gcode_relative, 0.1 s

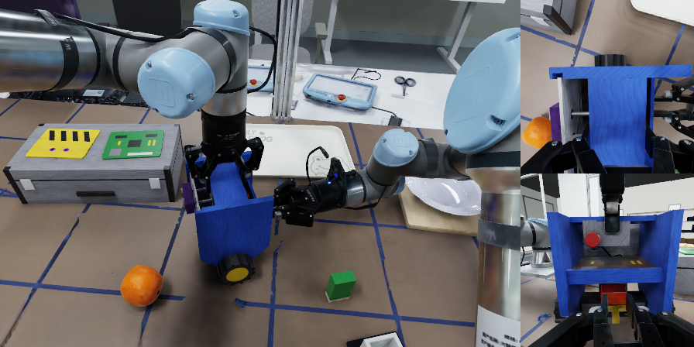R 486 26 94, -35 93 -9, 94 35 -1, 26. L 453 110 189, -1 1 -100, 33 -94 -1, 61. Camera -30 24 642, 76 3 -65, 7 -100 4

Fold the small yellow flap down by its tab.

T1 G91 G1 X-1.9 Y4.6 Z0.1 A0.0 B0.0 C0.0 S26.2
T2 G91 G1 X0.0 Y0.0 Z0.0 A0.0 B0.0 C0.0 S21.0
